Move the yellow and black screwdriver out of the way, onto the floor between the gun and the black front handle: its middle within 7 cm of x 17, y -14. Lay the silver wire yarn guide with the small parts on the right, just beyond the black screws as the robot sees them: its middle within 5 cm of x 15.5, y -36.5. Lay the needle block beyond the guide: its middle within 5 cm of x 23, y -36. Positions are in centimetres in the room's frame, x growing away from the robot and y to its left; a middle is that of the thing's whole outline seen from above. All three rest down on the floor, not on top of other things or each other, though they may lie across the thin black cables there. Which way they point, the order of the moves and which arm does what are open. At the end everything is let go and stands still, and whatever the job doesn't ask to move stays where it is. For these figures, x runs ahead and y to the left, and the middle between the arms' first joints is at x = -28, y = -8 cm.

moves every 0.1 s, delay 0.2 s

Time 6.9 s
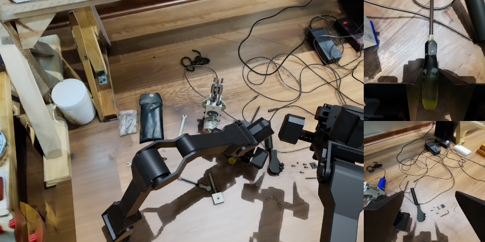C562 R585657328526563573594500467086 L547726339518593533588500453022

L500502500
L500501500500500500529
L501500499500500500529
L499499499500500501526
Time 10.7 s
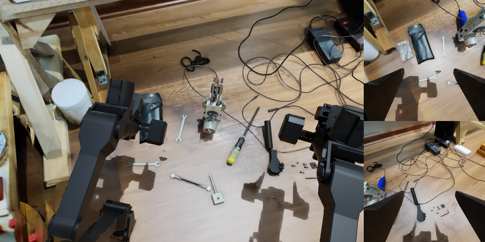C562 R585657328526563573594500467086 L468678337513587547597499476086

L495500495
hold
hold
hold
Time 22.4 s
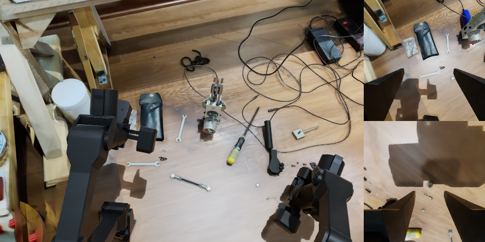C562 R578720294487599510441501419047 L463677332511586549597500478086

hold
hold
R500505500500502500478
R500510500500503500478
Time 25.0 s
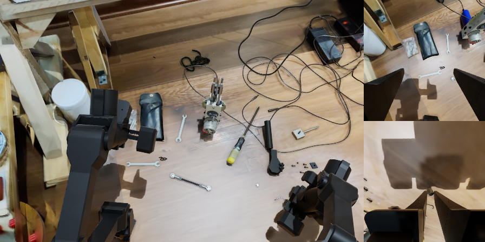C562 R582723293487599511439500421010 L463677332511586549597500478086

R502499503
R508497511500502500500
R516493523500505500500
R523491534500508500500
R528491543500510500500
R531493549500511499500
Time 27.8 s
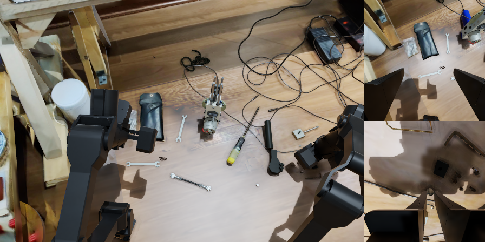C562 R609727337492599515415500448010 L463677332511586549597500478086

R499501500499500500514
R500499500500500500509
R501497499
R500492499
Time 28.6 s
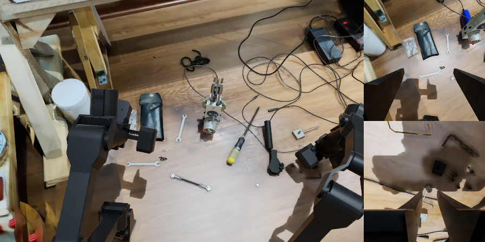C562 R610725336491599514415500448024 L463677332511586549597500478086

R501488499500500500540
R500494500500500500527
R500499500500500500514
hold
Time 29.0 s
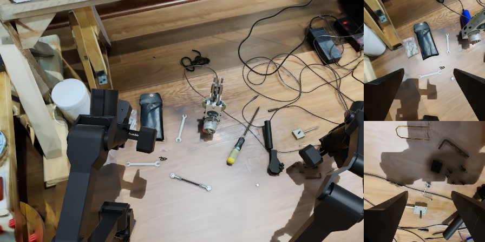C562 R610720336491599514414500448077 L463677332511586549597500478086

hold
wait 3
R497486494
R491457479
R486434466
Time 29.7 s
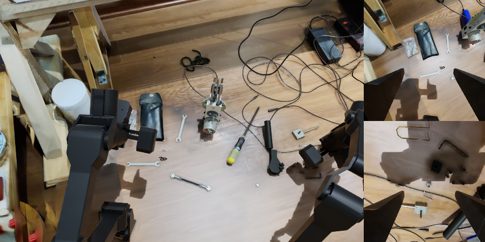C562 R610720336491599514414500448085 L463677332511586549597500478086

R485444468
R492473484
R498495496
hold
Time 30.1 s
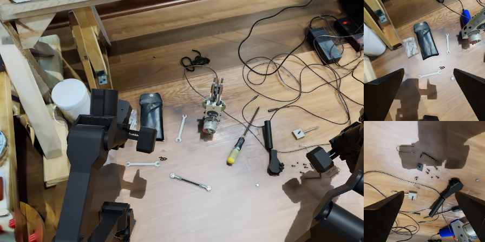C562 R606699325492599514414500448085 L463677332511586549597500478086

hold
hold
hold
hold
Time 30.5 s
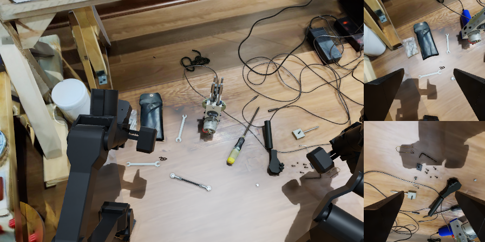C562 R605698325492599514414500448085 L463677332511586549597500478086

hold
hold
hold
hold
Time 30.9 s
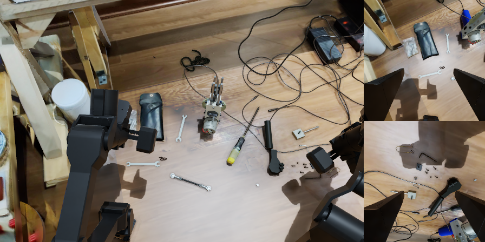C562 R605698325492599514414500448085 L463677332511586549597500478086

hold
hold
hold
hold
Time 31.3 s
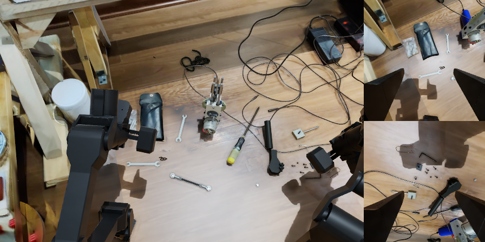C562 R605698325492599514414500448085 L463677332511586549597500478086

done
